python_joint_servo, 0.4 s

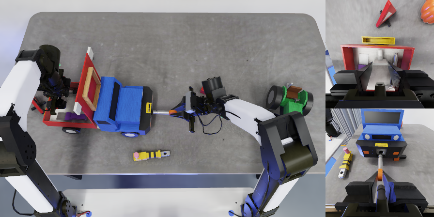R joints 19 107 58 -9 -50 -54, 335 -51 58, 5 83 -56, 100 -5 0, 12. L joints 3 111 93 -69 -3 -85, 372 335 93, 0 7 -100, 100 -2 0, 43. Camera 9 -5 835, 41 -1 -91, -1 -100 1
right.servo_j([0.333, 1.867, 1.019, -0.162, -0.876, -0.939])
right.gripper.move(0.012)
left.servo_j([0.055, 1.934, 1.620, -1.212, -0.061, -1.490])
left.gripper.move(0.043)

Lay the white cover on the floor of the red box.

right.servo_j([0.331, 1.869, 1.020, -0.162, -0.874, -0.939])
right.gripper.move(0.000)
left.servo_j([0.058, 1.931, 1.664, -1.260, -0.056, -1.490])
left.gripper.move(0.042)
